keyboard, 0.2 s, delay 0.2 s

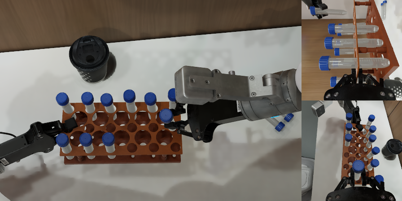R 37 679 282, -75 66 8, -4 -16 99, 13. L -145 771 307, 90 0 44, -1 100 0, 4. Camera 970, 0 91 42, 100 0 0

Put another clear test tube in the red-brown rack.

R> a10 s4 k1 e2 j2 x13 L> x4
